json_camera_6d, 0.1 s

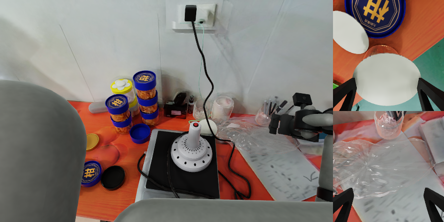R 430 65 600, 19 17 97, 96 19 -22, 89. L -355 223 532, 0 70 71, 61 56 -56, 77. Base. Camera 644, -2 -70 -72
{"right": {"position": [0.430, 0.065, 0.600], "rotation": [0.217, -0.968, 0.127, 0.958, 0.186, -0.219], "gripper": 0.089}, "left": {"position": [-0.355, 0.223, 0.532], "rotation": [0.793, -0.434, 0.427, 0.609, 0.563, -0.559], "gripper": 0.077}, "base": [0.000, 0.000, 0.000]}

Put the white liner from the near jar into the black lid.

{"right": {"position": [0.430, 0.065, 0.600], "rotation": [0.217, -0.968, 0.127, 0.958, 0.186, -0.219], "gripper": 0.089}, "left": {"position": [-0.329, 0.221, 0.539], "rotation": [0.797, -0.424, 0.429, 0.603, 0.562, -0.566], "gripper": 0.073}, "base": [0.000, 0.000, 0.000]}
